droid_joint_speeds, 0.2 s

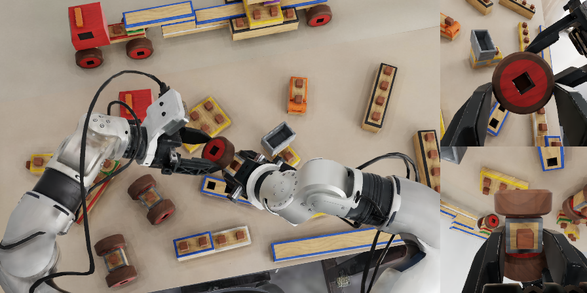R joints -92 -60 63 -21 -61 -58 37, 298 -28 140, 55 37 -75, -73 65 -21, 31. L joints -94 53 -84 23 -84 28 -60, 316 8 157, -7 -88 -47, -92 -12 37, 51. Camera 70 17 929, 31 -3 -95, -10 -100 0

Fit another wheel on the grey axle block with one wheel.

[-0.02, 0.01, 0.03, -0.01, 0.04, -0.03, 0.05, 1.00, -0.01, 0.02, 0.03, 0.00, -0.02, -0.03, -0.01, 0.22]
